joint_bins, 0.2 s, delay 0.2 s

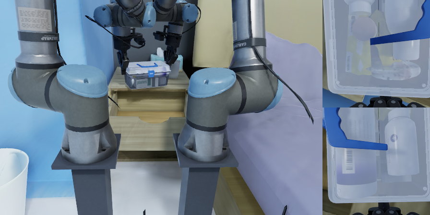R joints -75 -110 -101 -61 98 -94, 582 -112 92, -6 15 -99, 95 31 0, 0. L joints 66 -85 123 -135 -86 47, 499 106 92, 14 -1 -99, -94 -33 -12, 0. Camera -564 15 376, 91 -8 -40, -7 -100 4

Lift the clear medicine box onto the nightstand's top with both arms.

128 123 136 124 127 125 1 129 131 124 128 129 125 0
